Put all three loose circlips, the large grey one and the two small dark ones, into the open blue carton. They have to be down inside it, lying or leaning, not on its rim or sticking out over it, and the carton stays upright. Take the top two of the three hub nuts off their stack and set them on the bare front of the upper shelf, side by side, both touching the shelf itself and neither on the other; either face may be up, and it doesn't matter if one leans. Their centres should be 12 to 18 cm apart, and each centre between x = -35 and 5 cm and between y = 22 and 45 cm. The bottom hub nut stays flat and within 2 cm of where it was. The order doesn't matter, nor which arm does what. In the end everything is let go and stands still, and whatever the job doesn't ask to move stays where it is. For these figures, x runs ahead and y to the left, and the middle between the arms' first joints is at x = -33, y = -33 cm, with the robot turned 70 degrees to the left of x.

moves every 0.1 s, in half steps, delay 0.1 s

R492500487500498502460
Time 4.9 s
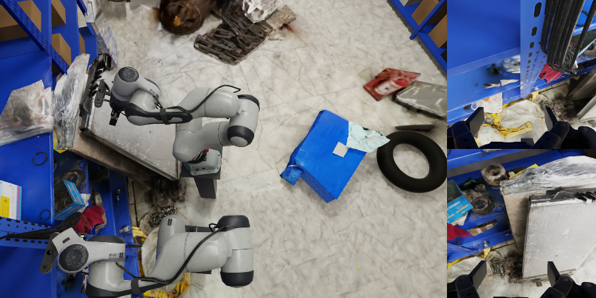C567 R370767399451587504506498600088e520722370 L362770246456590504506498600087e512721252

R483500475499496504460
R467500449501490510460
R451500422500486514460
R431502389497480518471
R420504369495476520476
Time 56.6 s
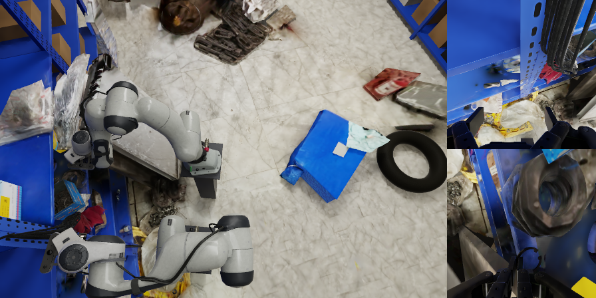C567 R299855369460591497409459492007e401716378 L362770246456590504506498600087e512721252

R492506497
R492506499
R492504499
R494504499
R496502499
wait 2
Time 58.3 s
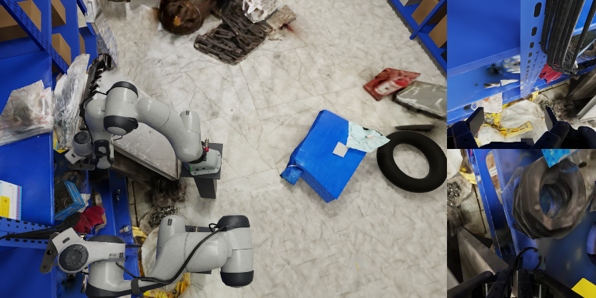C567 R300853368457590496410457494007e404713377 L362770246456590504506498600087e512721252

R607378471469554518494
R613366462458570524494
R606366455448578525494
R598374453442582524494
R582390461437582517494
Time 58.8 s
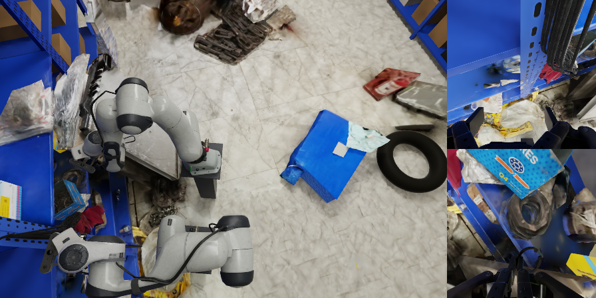C567 R313833359442581493424449540007e420703373 L362770246456590504506498600087e512721252

R569404469434582513494
R554422475430582506494
R545432482429582502494
R537442483428582498494
R533446484428580496494
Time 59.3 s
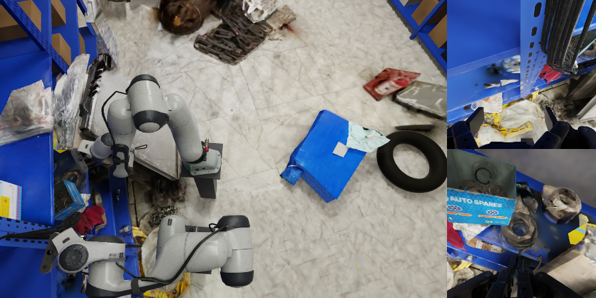C567 R319820351433574491459474588007e432697372 L362770246456590504506498600087e512721252

R529450484426580495494
R529454482424578493494
R527458482424578493494
R527460484423578491494
R524462485423576491494
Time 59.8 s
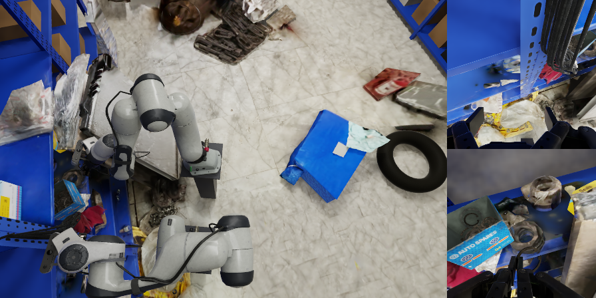C567 R320814346431572489506521598007e437696372 L362770246456590504506498600087e512721252

R522462485423576491494
R520464489423576489494
R518466490423576489494
R516468490421576487494
R512468490421574487494
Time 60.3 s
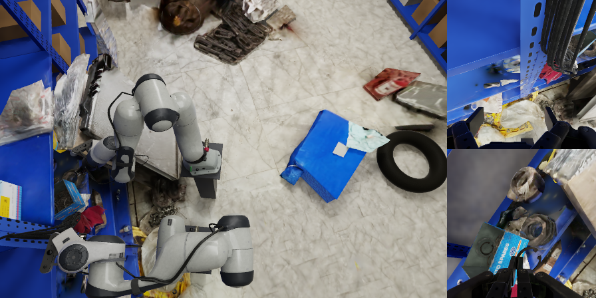C567 R321809340430570486548560564007e440695371 L362770246456590504506498600087e512721252

R508468489419574486494
R502468486419574486494
R498470484419572486494
R495470479419572486494
R491474479419572486494
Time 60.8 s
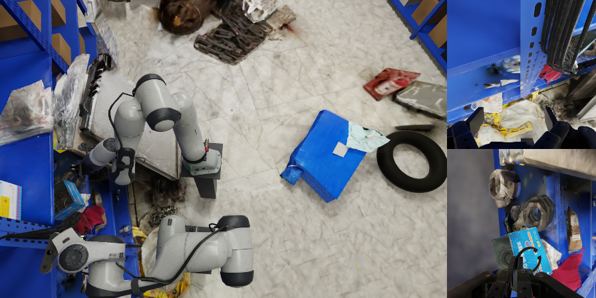C567 R320806335429568482569572501006e441695371 L362770246456590504506498600087e512721252

R485478476419572486494
R476484470419572486494
R466492467417572486494
R444508454427564488494
R425522445435558491494
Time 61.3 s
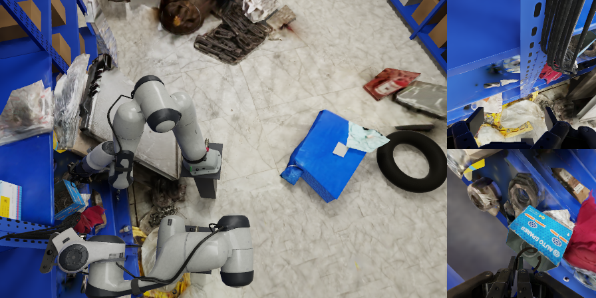C567 R317801327426564478562550439006e438696368 L362770246456590504506498600087e512721252

R413536443458540494494
R408546440476524499494
R414552449490512501494
R421552460498506502494
R424554467504502503494
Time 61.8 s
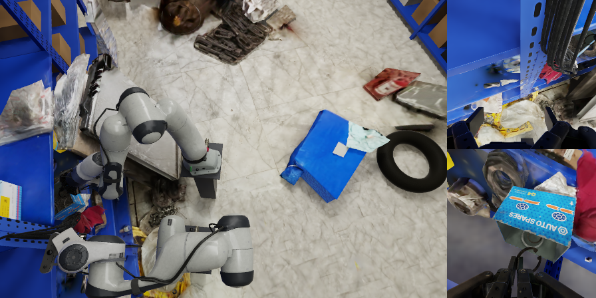C567 R303808317425562477554538425006e425702360 L362770246456590504506498600087e512721252

R421556471507498505494
R425552475507498505494
R426552481505498505494
R435544489
R444536494
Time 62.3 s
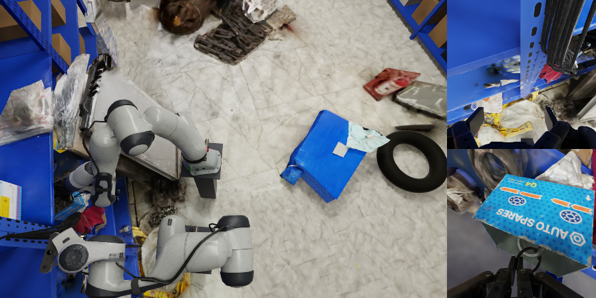C567 R292817311424562478554541426006e413711353 L362770246456590504506498600087e512721252

R450530497
R456526498
R460522496
R462522497e476528486
R472516500e484520488
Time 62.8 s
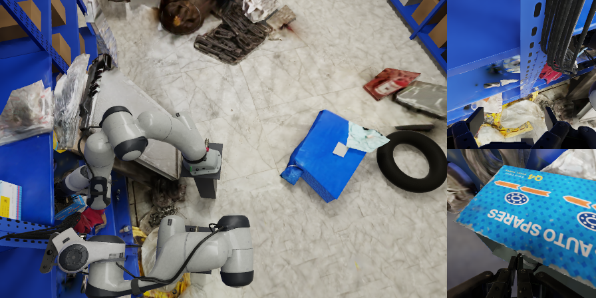C567 R285822310424561478554541427006e407717351 L362770246456590504506498600087e512721252

R479510503
R487506506
R493502505
R495500503
R495500505
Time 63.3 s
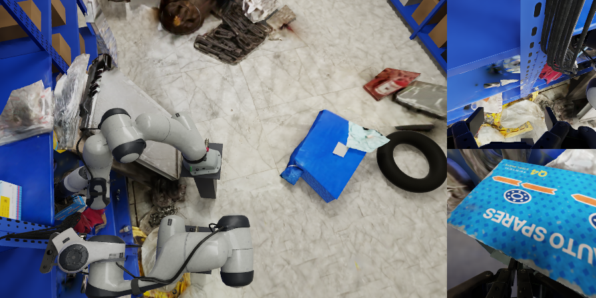C567 R283824309424561478554542427006e405719350 L362770246456590504506498600087e512721252

R495500505
R495502503
R498504502
hold
hold
